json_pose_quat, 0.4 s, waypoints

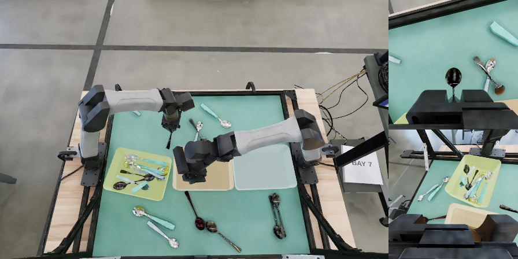R -84 38 125, -26 62 -74, 96 24 -13, 50. L 137 124 71, 19 1 -98, -18 -98 -5, 3. Camera -297 19 1019, 42 0 -91, -1 -100 -1
{"right": {"position": [-0.084, 0.038, 0.125], "rotation": [0.316, -0.592, -0.722, -0.168], "gripper": 0.050}, "left": {"position": [0.137, 0.124, 0.071], "rotation": [0.014, -0.991, 0.094, -0.093], "gripper": 0.003}}

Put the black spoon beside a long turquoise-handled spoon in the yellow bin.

{"right": {"position": [-0.108, -0.025, 0.128], "rotation": [0.323, -0.449, -0.823, -0.126]}, "left": {"position": [0.140, 0.118, 0.086], "rotation": [-0.007, -0.990, 0.092, -0.104], "gripper": 0.000}}
